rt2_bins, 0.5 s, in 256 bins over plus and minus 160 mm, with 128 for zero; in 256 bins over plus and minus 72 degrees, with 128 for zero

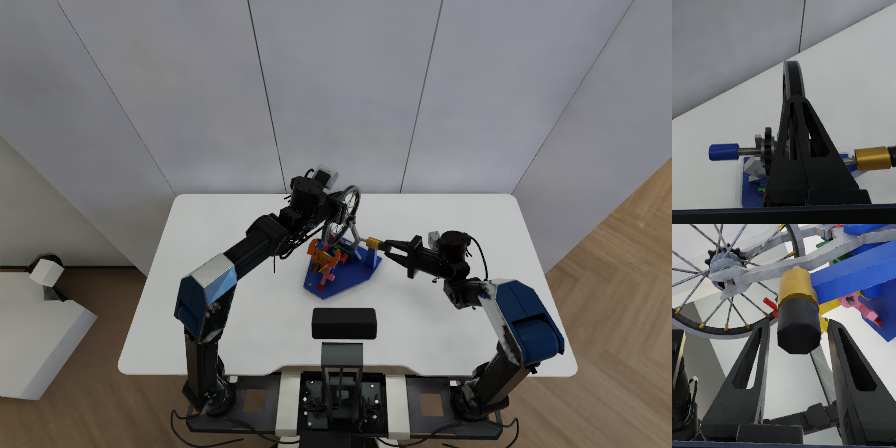R 334 -120 155, 50 81 -29, -36 -11 -93, 37. L 405 11 289, 77 -50 -40, -53 -85 2, 0. Camera -139 4 951, 57 2 -82, 2 -100 -1

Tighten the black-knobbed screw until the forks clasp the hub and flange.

0 129 130 127 127 128 128 255 128 128 128 128 128 128 255
